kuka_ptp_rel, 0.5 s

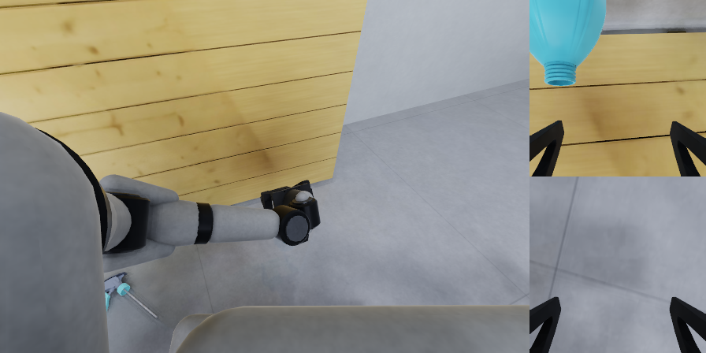R joints -10 44 36 -34 20 50 -20, 260 -682 68, 18 -22 -96, -78 -62 0, 89. L joints -40 19 -84 -91 -102 19 -86, 523 21 189, 71 37 -60, -40 91 8, 88. Torso joints 16. Base. Camera 64 62 732, 70 -1 -71, -1 -100 0

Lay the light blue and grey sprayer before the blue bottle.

L: PTP_REL {A1 -5.19, A2 11.15, A3 0.60, A4 -9.28, A5 13.16, A6 -5.56, A7 0.88}
L: GRIP(64.6)
